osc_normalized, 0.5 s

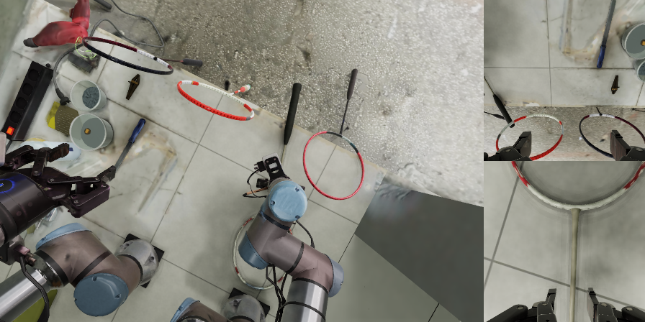R 455 -101 35, 2 -2 -100, -29 96 -3, 36. L 368 262 416, 46 -1 -89, -1 100 -1, 87. Camera 508 9 854, -5 3 -100, 45 -89 -5

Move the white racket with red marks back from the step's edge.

[-0.002, 0.002, -0.026, -0.006, -0.002, -0.003, 0.99, 0.000, 0.000, 0.000, 0.000, 0.000, 0.000, -1.00]
